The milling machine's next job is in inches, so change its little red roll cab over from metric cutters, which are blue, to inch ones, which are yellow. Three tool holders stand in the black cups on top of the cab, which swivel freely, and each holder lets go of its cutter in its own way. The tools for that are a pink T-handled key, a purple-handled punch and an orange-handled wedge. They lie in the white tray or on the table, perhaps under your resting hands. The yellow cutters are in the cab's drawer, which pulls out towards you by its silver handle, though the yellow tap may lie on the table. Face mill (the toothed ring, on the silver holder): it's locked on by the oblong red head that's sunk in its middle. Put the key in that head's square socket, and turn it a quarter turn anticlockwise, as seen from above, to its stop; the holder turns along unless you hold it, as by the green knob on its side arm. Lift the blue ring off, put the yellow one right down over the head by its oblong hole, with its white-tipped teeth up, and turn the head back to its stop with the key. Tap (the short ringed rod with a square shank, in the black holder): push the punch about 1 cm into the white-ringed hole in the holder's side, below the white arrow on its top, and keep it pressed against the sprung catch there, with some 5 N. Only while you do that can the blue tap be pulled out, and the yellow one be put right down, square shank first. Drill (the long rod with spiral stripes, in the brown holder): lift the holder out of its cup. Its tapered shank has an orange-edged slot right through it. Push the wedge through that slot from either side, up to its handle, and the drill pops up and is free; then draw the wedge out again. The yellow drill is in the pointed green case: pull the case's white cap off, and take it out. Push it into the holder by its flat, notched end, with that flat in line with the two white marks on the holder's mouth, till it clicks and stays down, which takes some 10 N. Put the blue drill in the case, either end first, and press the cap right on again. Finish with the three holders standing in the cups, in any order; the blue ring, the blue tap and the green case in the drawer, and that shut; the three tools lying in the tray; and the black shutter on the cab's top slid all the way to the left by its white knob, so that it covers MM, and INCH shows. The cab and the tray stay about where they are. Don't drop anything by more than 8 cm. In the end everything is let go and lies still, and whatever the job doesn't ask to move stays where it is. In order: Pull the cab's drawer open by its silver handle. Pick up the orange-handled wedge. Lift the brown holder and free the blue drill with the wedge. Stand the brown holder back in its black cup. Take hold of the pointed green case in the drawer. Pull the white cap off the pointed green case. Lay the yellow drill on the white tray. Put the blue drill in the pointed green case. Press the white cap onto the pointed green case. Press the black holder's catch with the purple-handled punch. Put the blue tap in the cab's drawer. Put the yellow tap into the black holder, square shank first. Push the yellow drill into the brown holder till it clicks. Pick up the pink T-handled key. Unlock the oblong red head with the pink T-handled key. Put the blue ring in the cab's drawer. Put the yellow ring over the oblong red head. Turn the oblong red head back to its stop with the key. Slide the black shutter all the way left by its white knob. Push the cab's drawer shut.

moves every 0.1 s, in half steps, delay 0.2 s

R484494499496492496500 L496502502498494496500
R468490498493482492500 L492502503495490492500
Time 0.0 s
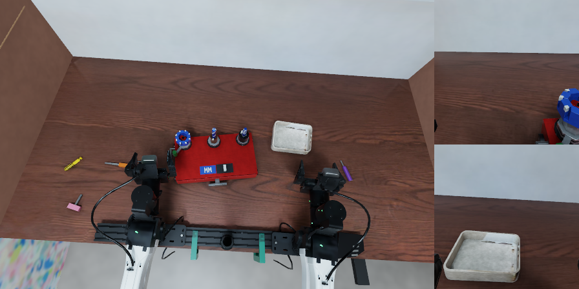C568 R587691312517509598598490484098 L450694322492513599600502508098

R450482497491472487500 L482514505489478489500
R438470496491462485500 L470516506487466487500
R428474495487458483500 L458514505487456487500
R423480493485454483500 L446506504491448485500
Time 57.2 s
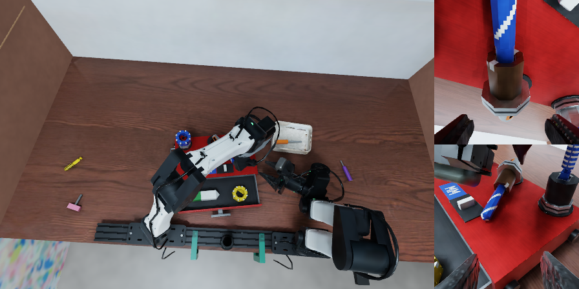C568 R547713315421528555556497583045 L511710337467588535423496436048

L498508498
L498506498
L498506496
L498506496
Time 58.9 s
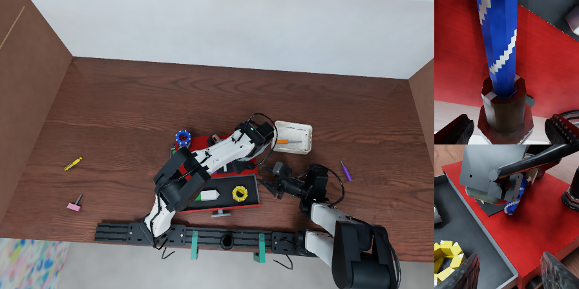C568 R543713308416533544546500589045 L510718336465586536422494437048

R476474477530470492500 L502512502
R481478481526474494500 L502506502502500498500
R483480485522478495500
R485482487518480497500
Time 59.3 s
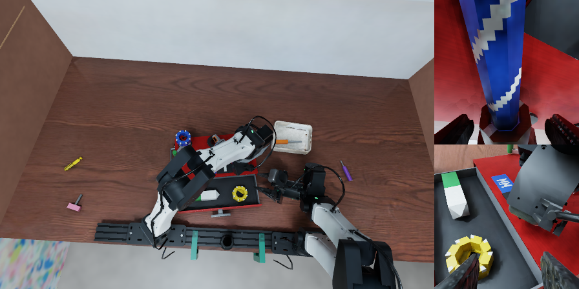C568 R539712302412534533533494594045 L510721337464586536422494437048

R485480491518482497500 L502498502
R488482493516484499500
R490484495514486499500
R493488492510488497500
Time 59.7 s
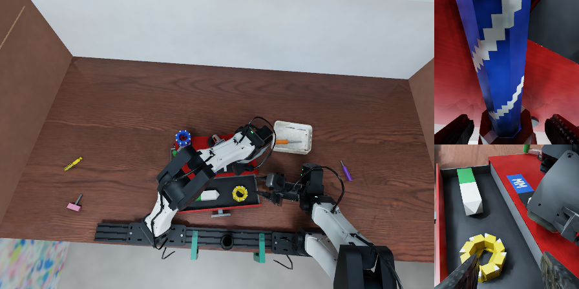C568 R538712299411536528526490596045 L510722337465586536422494437048

R494488494510490499500
R494486502514492499500
R494486504512494501500
R494486504510494501500
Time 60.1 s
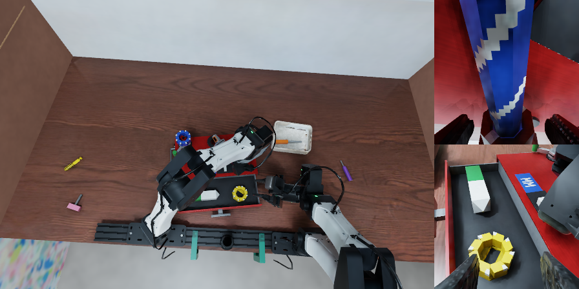C568 R537712297411537525523490597045 L510722337465586536422495437048

R496486504508494501500
R496488504508494501500 L502498502502500500460
R496488504508496501500 L502498500502500500460
R496492502 L500498500502500500472
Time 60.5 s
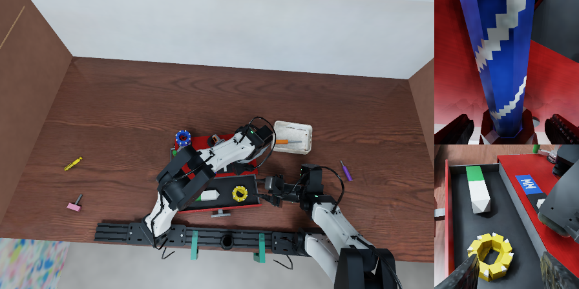C568 R537711298410537525522487597045 L511722337465586537422495437029

R498496502 L500498500500500500472
R498496502 L498498500500500500472
hold
hold
